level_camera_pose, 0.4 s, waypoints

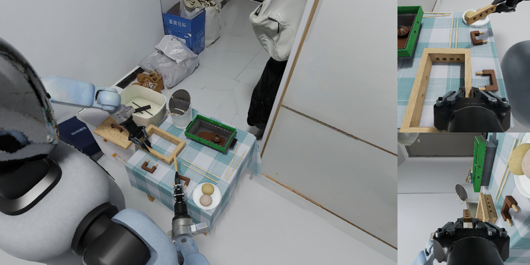R -92 884 484, -15 0 99, 0 100 0, 20. L -235 955 659, 49 82 -30, -53 0 -85, 16. Camera 1001, 0 78 62, 100 0 0
R477721371485500599500600500020 L441739415549582470447500415016

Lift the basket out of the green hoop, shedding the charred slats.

R477721371485500599500600500000 L440739415549582470447500415000
